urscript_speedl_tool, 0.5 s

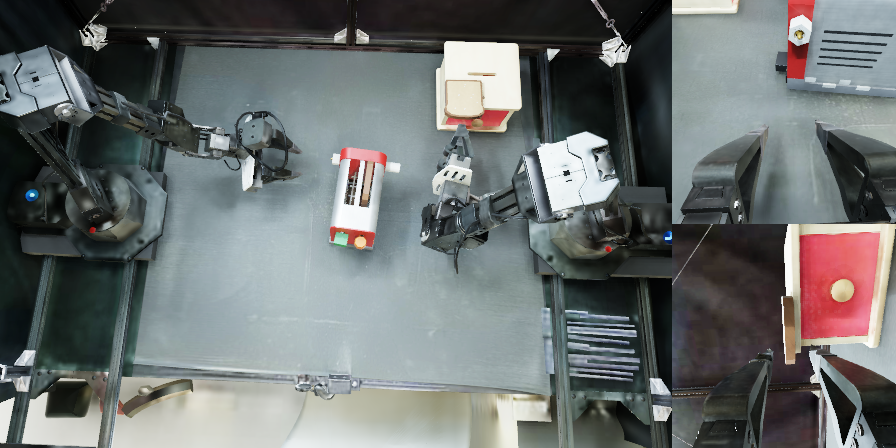R 235 918 431, 28 1 96, -3 100 0, 31. L -87 980 395, 88 48 0, 0 -1 -100, 41. Camera 1035, -1 97 26, 100 1 0

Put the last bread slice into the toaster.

speedl(in_tool([0.000, 0.003, 0.021, -0.05, 0.00, -0.03]), a=5) # right
rq_move(126) # right
speedl(in_tool([0.000, 0.000, 0.000, 0.00, 0.00, 0.00]), a=5) # left
rq_move(78) # left
